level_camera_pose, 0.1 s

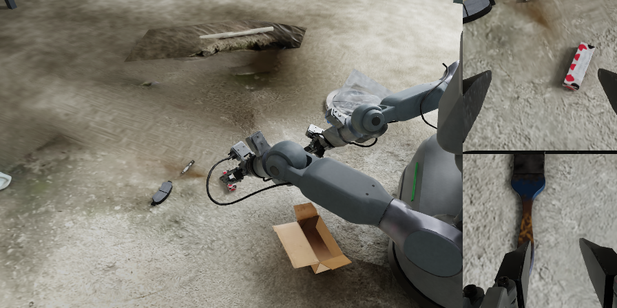R 248 906 855, -56 80 20, 34 0 94, 40. L -5 818 712, -47 72 51, 73 -1 68, 81. Camera 993, 0 72 70, 100 0 0
R562727464444580520534500594040 L499705428453572551573499568081

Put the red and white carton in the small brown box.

R570718477445581520534500594040 L498716439470582548585500553056
